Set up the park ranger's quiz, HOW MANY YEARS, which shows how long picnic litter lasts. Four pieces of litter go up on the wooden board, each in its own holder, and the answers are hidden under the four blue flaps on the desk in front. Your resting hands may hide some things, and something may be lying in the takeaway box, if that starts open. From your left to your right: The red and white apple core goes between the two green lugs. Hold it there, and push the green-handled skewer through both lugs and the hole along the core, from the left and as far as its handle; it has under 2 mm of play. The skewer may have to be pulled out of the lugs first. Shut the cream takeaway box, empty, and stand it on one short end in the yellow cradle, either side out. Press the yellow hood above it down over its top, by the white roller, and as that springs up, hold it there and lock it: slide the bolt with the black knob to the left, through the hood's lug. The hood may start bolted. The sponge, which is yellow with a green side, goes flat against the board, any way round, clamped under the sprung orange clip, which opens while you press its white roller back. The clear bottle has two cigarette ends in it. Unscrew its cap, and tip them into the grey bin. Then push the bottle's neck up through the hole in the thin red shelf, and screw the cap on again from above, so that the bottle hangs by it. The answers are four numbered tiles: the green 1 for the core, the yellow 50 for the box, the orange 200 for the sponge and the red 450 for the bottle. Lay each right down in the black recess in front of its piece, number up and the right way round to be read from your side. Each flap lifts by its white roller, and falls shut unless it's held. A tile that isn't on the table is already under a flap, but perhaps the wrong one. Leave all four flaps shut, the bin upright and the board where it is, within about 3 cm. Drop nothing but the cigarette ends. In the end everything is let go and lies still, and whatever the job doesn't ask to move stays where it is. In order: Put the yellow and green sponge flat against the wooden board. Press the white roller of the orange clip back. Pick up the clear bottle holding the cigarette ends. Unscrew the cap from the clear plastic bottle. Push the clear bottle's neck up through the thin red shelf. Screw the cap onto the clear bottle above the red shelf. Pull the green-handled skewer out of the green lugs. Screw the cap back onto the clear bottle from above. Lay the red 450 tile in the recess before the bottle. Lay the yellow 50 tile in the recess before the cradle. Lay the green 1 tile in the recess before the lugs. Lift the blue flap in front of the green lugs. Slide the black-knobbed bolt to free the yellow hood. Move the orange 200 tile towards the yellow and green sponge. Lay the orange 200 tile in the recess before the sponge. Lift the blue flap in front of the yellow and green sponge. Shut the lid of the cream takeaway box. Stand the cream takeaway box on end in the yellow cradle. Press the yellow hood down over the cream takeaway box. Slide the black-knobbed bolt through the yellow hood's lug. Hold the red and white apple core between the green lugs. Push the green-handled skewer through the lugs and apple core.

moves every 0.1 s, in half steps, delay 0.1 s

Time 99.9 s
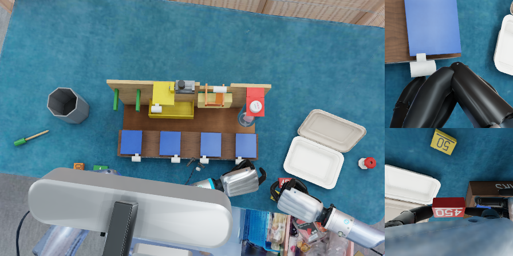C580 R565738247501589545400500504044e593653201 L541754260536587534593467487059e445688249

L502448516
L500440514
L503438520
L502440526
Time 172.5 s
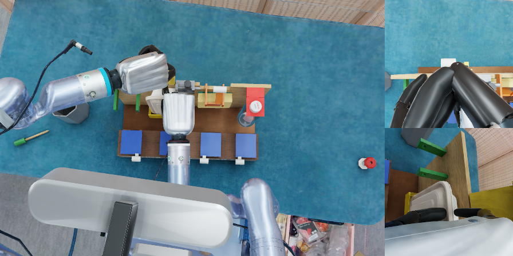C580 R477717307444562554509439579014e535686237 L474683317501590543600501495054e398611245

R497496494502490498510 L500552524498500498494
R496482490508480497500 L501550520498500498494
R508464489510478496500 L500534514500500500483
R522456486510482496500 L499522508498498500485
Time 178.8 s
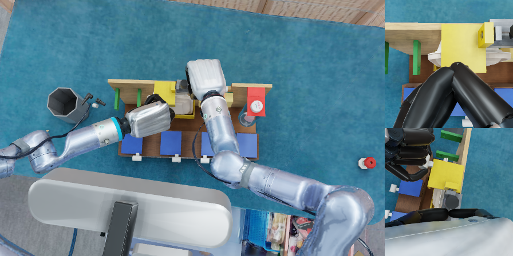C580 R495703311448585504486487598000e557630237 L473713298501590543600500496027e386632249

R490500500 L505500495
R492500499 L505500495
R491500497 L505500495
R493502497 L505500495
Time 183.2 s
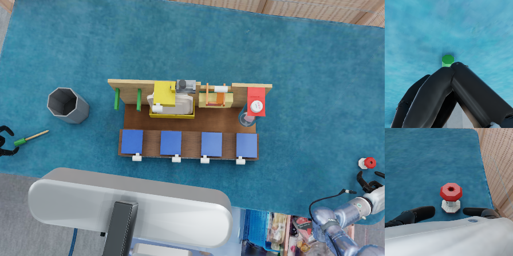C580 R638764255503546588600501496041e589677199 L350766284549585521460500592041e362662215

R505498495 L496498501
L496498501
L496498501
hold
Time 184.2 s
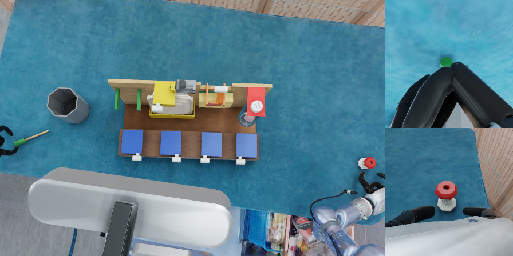C580 R640765255505547588600499495041e588678199 L350768284548585522460499592041e363664215

R496512527500502502500 L514522502500504500491
R497510521 L510516502500502500491
R495506521500502500500 L507512503
R495508519 L507510503
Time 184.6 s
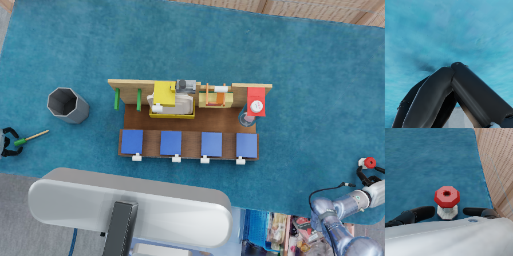C580 R640767260506547588600500493041e586680203 L351772284548585521461500592032e364668215

R496506515502502502500 L507506503
R496506513502502502496 L507504503
R496506515 L504502501
R495508517 L504502501
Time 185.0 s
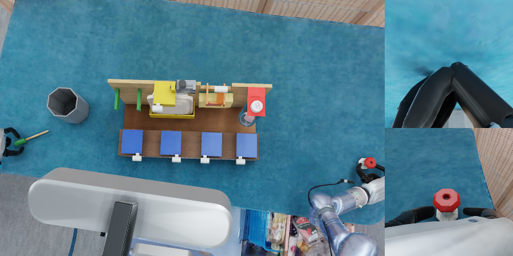C580 R640768262508547588600500491041e584682204 L351773284548585521461500592032e364669216

R496504511500498500460 L504502501500500498470
R495502507500498500460 L504502501500500498470
R497502505500500500487 L504500501500500500491
R496502503500500500487 L504500499500500500491
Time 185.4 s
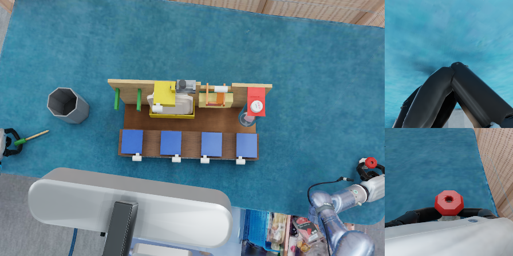C580 R640768263507547588600500492018e583683205 L352773284549585521461500592015e364669216

R495502505500500502487 L502500500500500498491
R495502505
R496500503
hold
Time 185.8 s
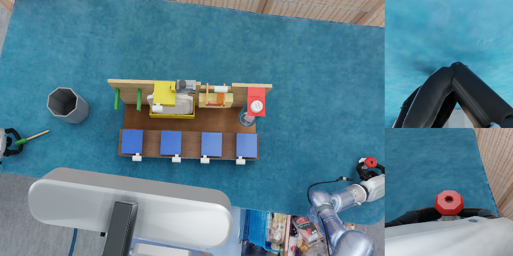C580 R640768263507547588600500492018e583683206 L352773284549585521461500592015e364669216

hold
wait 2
R500476502 L502474502
R500450502 L502448502
R469452509504492514490 L526430508500508502491
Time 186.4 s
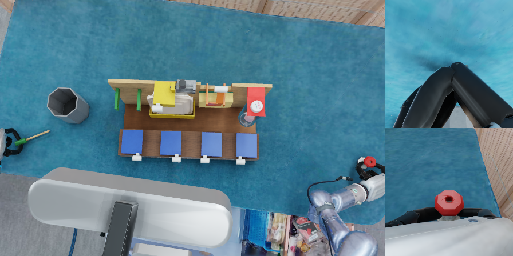C580 R639766264507547588600501492018e585680205 L353770284549585520462501593015e363665216

R431474513507482529490 L556426511496516503491
R397486514505478544490 L584416519496518499491
R382484512503476548490 L591408522497518496491
R374478512502478548490 L599414523506518501491
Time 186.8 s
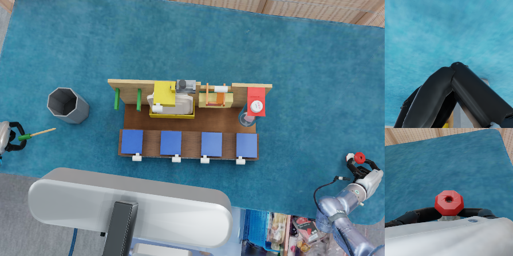C580 R623760267485543589597524505018e591666201 L366755286551585512473503596015e362650218

R374478508498482549490 L605422524515520506491
R374472512495486547490 L608438544523518503491
R375468516495488543490 L603448565529516502491
R374464520496490539490 L603456563532516499491
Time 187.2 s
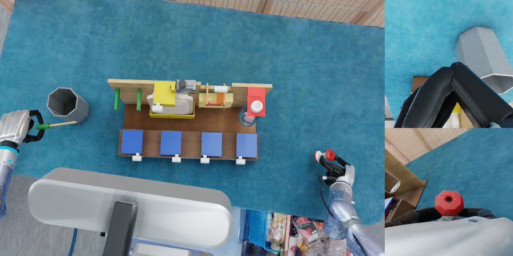C580 R597756269461535585582556515018e594652199 L387740293549586514487491599015e364644222

R375466516494494537490 L601462553534516499491
R375466514493496535490 L585466537532516499491
R377466513493498533490 L575466529532516497491
R376470511491500532490 L549476519524512498491
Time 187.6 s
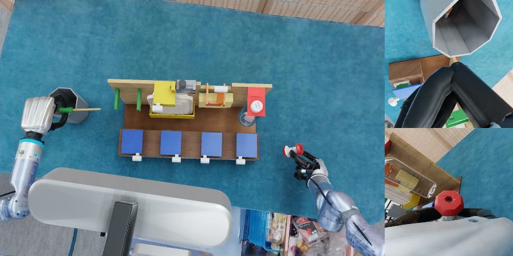C580 R570748272449526582563577514018e591642206 L406733303552581527499469595015e365654226

R375470514490500528490 L538484510516510498491
R375470516490502526490 L517492505508506499491
R375470516490504524490 L506498501
R373474518487504522490 L500500500
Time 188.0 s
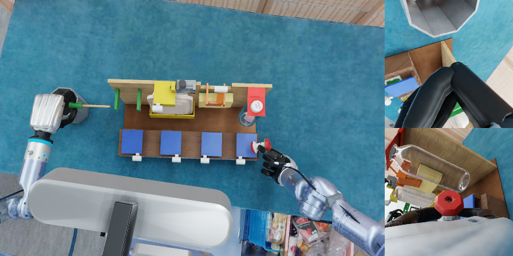C580 R544742275446521582545589507018e585637215 L412730305554578532504460591015e365659227

R372476520487504520490e453496560
R373476526489506518490
R372478524489504518490
R372480522487506518490
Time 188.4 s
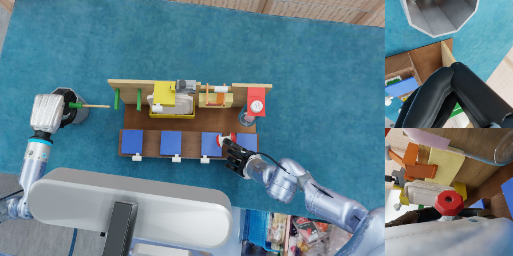C580 R518737280447520582531595497018e575637227 L412730305554578532504460591015e365659227

R372482524486508516490
R370484524488508516490
R370486522490508514490e432540547
R370488522492508513490e428542542
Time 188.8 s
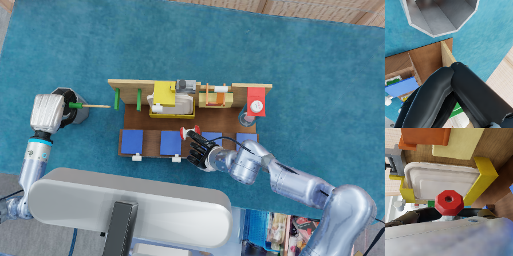C580 R491733285449521583519597487018e562642238 L413730305554578532504460591015e365660227

R368488525494510515490
R378490525496510515490
R388492522498510514490
R410494518500510512490
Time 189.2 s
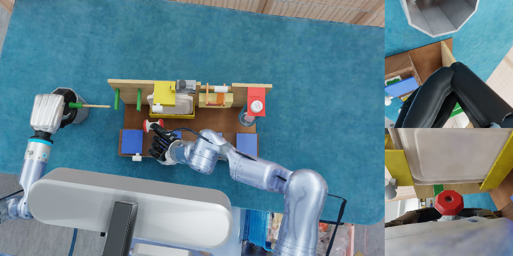C580 R466731290453519586507598482018e546648245 L413730305554578532504460591015e365660227

R421492512502506510490
R445496511501506508490
R459496507501504506490e474520502
R480500503e488516500
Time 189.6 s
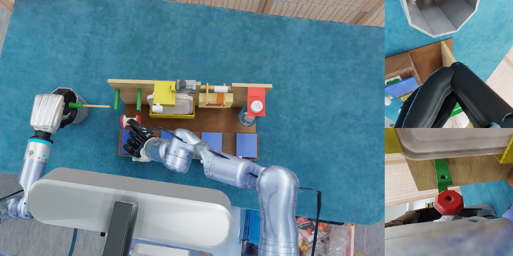C580 R451729292457516589499598482018e536651247 L413730305554578532504460591015e365660227

R494502499
hold
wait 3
R501502516499500496490 L504498501
R501502530 L508498501500498502491
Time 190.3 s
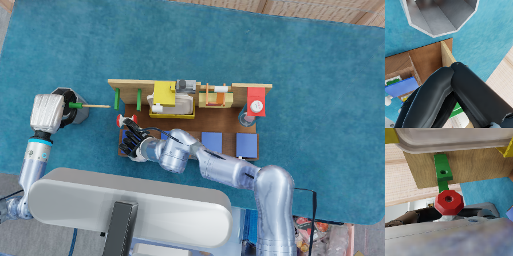C580 R450730293457516589499598482018e534653247 L412730305554578532504460591015e366660227

R499498522502502498490 L508498501
R501500518 L510496500
R499500518 L508496499500500502491
R501498522 L510496500
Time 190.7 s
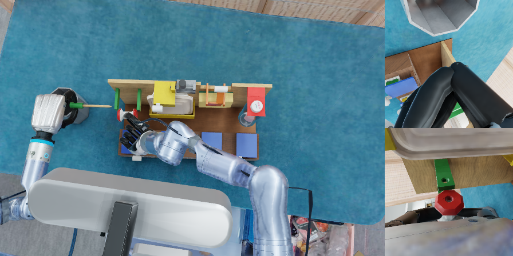C580 R450730297457516589501599483018e532654247 L413730305553578533504460591015e366660227

R500498512 L508498501
R500500510 L504498501
R500500512
R500500514
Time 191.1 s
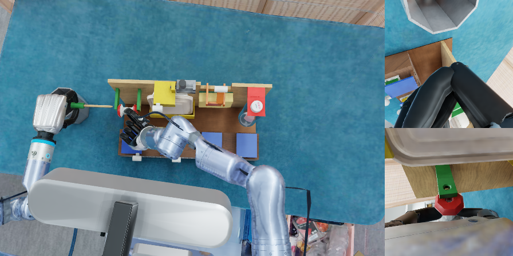C580 R450730300457516589501599483018e531655247 L414730305553579533504460591015e366661227

R500500514
R500500512
R501498508
hold
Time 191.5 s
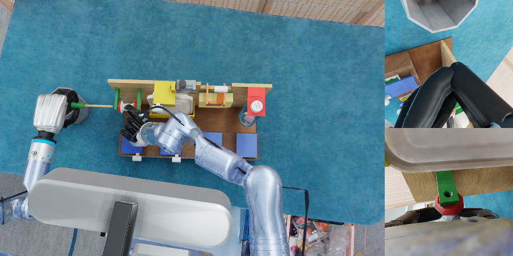C580 R450730303457516589501599483018e530656247 L414729305553578533504459591015e366661227

hold
hold
L506500499
L512500498
L514500500
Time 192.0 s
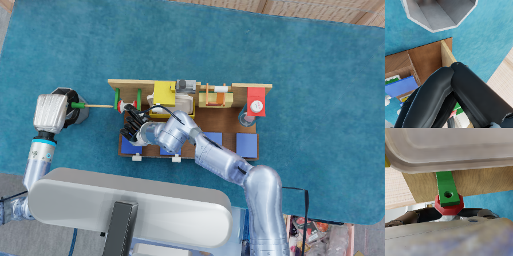C580 R450730303457516589501599483018e530656247 L415729305552579532504460591015e366661228

L514500500
L514500500
L514500500
L514500500
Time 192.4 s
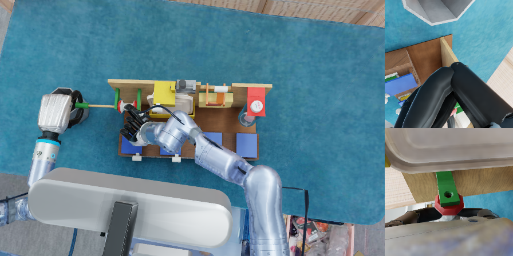C580 R450730303457516589501599483018e530656247 L417729305552579533504459591015e367662228

L516500498
L514500498
L516502499
L518502499
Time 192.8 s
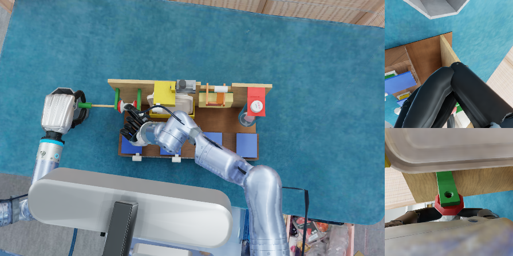C580 R450730303457516589501599483018e530656247 L420729305552579533504459591015e367664229

L514500498
L514500498
L516500499
L516500499
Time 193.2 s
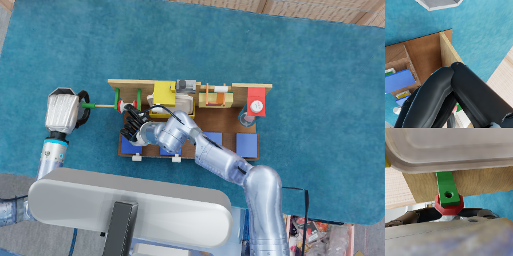C580 R450730303457516589501599483018e530656247 L423729304552579533504459591015e368665230

L514500498
L516500498
L516500499
L516500499
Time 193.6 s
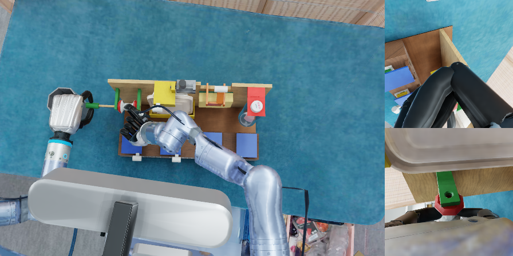C580 R450730303457516589501599483018e530656247 L425729304552579533504459591015e369667231

L516500499
L514500498
L514500498
L518500499
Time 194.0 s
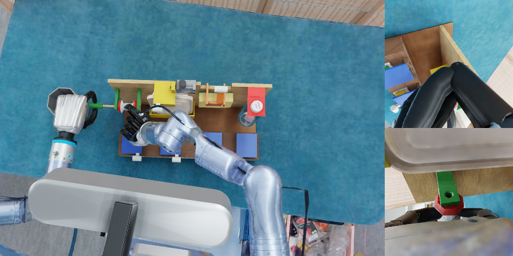C580 R450730303457516589501599483018e530656247 L428730304552579533504459591015e370669232

L518500499
L516500499
L516498499
L518498499
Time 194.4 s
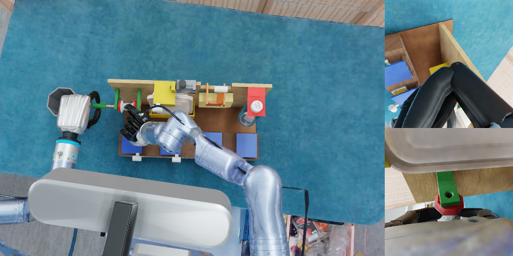C580 R450729303457516589501599483018e530656247 L430730304552579533504460591015e372670233

L520498499
L524498498
L524498498
L524498498
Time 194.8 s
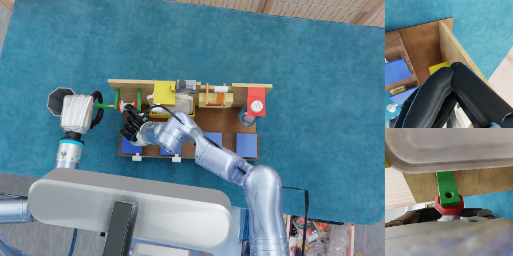C580 R450729303457516589501599483018e530656247 L432730304551579533503460591015e373672234

L524498498
L524498498
L526498496
L528498496
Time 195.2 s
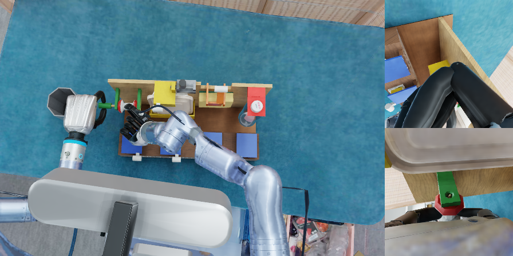C580 R450729303457516589501599483018e530656247 L434730304551579534503460591015e374674235

L530498495
L522498497
L516498498
L512496498
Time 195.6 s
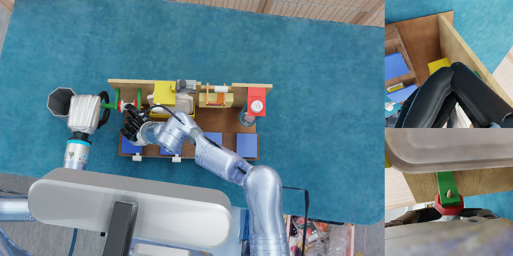C580 R450729303457516589501599483018e530656247 L436730304551579533503460591015e376675236

L512496496
L510498496
L510498498
L510496498
L510498498
R500500498498500500514 L510496496502502500514
R500500498500500500508 L510496496502502500511
R500500498500500500524 L510496498502502498526
R498500500500500500522 L502500500500500498522
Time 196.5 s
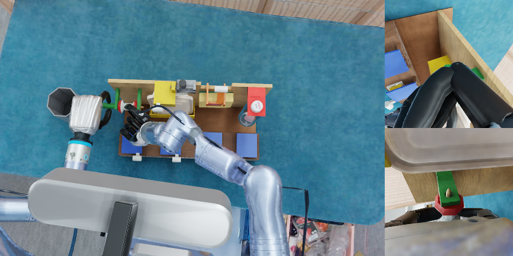C580 R450730303457516589501598483023e530656247 L438729304552579533504459591021e376675236

R509496482500500500512 L485488494500498500513
R518492461 L472476490500498500505
R539490451500498500507 L444472491500498502510
R555486451500498500507 L422476494500500502510
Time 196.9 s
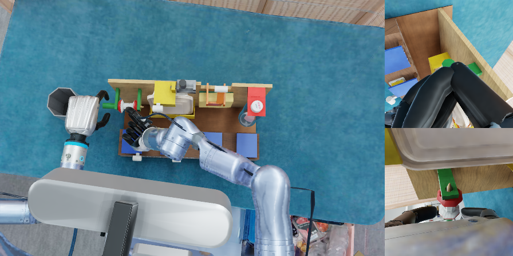C580 R453728298458516589501598482036e535653247 L435726302553578533504459591038e373671234

R534474448500498500527 L417488501498500502526
R505464444500498500526 L424498506499498504523
R491464453502496500524 L440502505501498504522
R492472465502496500516 L456502503501500504514
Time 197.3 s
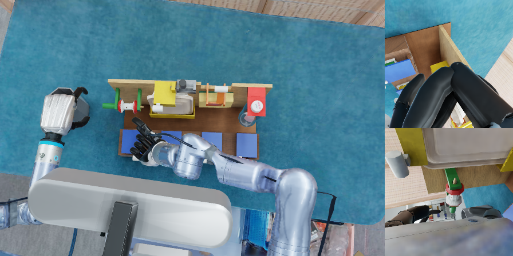C580 R458723288458517589501598482063e543646246 L421723303553578533503459591065e367660229

R497486482502498500509e506498499 L476502502500500502508
R499494494e504506499 L488502500
L496502499
L496502499
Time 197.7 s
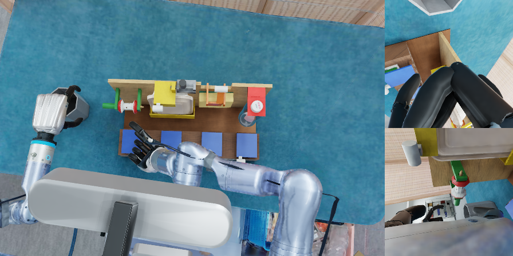C580 R458720284457516589501599483072e544644245 L417723303553578533504459591073e365657227

L496502499
L496502499
hold
hold
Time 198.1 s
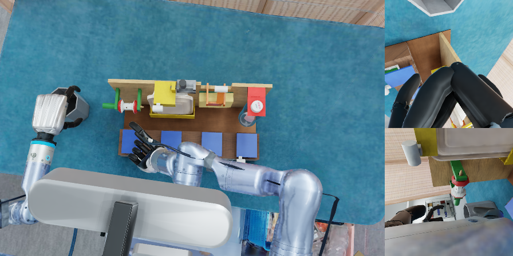C580 R458720284457516589501599483072e544644245 L417723303553578533504459591073e365657227

hold
hold
hold
hold
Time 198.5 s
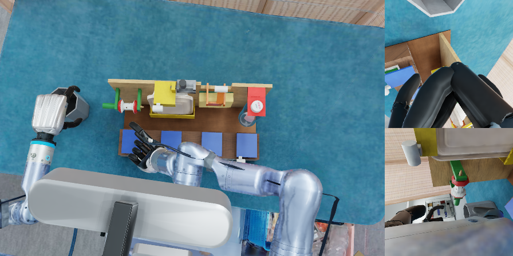C580 R458720284457516589501599483072e544644245 L417723303553578533504459591073e365657227

hold
hold
hold
hold
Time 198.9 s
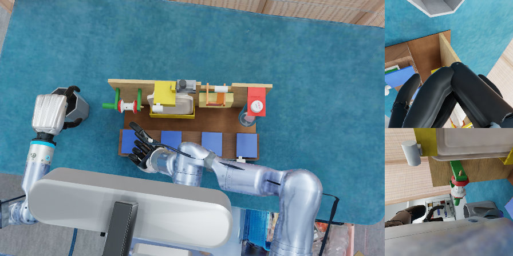C580 R458720284457516589501599483072e544644245 L417723303553578533504459591073e365657227

done
